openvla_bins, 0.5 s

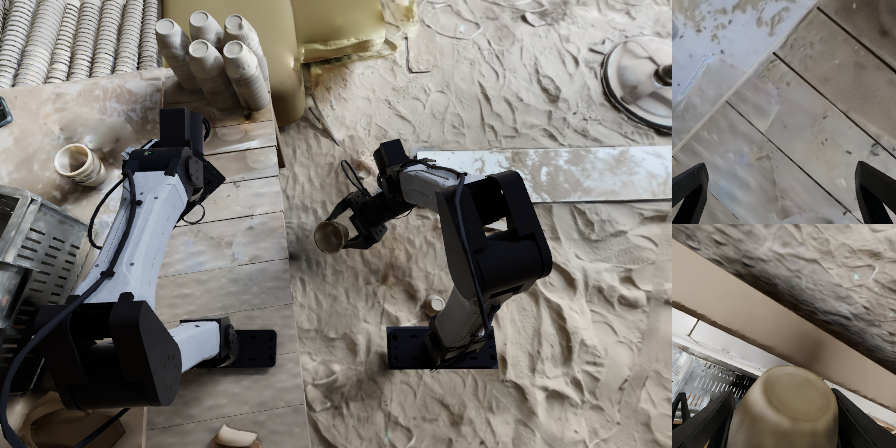R 1 17 818, -75 41 53, 55 83 13, 59. L -289 -49 746, -37 9 92, 63 -71 32, 93. Camera 1294, 0 -30 -95

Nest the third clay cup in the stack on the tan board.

128 128 128 128 128 128 145 180 155 124 164 139 155 244
